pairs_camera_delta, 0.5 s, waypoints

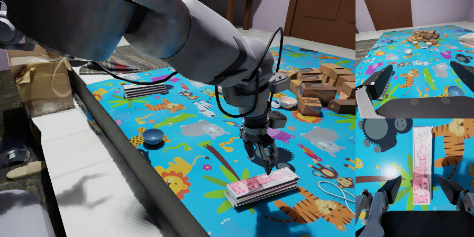R 215 120 666, 24 79 56, 36 46 -81, 73. L -248 -260 885, 88 5 47, 40 45 -80, 100. Camera 530, 0 -87 -49

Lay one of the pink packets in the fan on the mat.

R: position x=+2 y=+50 z=+24 rotation rx=-0.1 ry=+0.0 rz=+0.1 grip=-1
